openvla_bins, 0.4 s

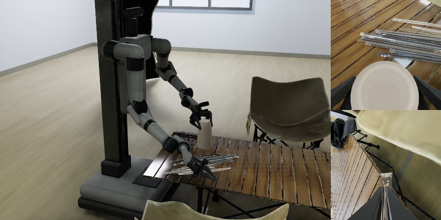R 216 301 1529, 80 57 -16, -58 81 3, 6. L 224 91 1948, 40 79 -47, -88 17 -45, 74. Base. Camera 875, 0 -94 -34

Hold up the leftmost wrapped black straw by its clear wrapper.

128 128 127 128 130 128 0 129 127 128 128 128 127 188 128 128 128
